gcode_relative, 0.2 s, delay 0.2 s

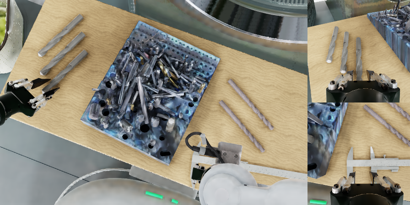R 285 -74 272, 17 3 -99, 18 -98 0, 34. L 352 361 262, 65 -28 -71, -40 -92 0, 31. Camera 202 34 1221, 20 7 -98, 34 -94 0

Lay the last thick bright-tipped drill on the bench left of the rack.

T1 G91 G1 X0.2 Y0.9 Z2.1 A0.1 B-0.1 C0.1 S33.2
